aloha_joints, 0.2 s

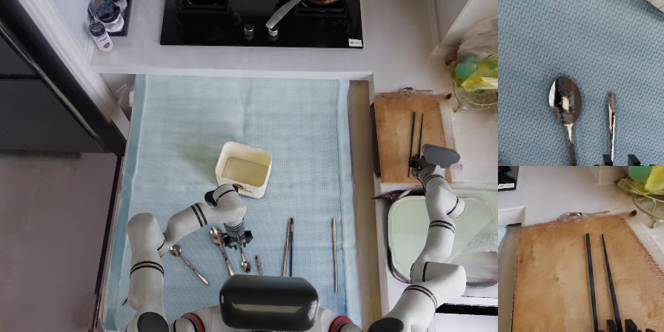R joints 35 90 -77 -30 -128 -35 160, 554 -500 108, 67 -13 -73, -19 -98 0, 13. L joints -58 -105 130 70 113 86 -256, 265 78 62, -17 -5 -98, 31 -95 0, 21. Camera 37 22 1385, 35 2 -94, 3 -100 -1
[-1.016, -1.836, 2.261, 1.225, 1.979, 1.501, -4.461, 0.33, 0.618, 1.575, -1.349, -0.527, -2.237, -0.616, 2.800, 0.21]

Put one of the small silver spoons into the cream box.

[-1.026, -1.843, 2.256, 1.156, 1.976, 1.482, -4.408, 0.32, 0.569, 1.560, -1.370, -0.677, -2.304, -0.692, 2.921, 0.20]
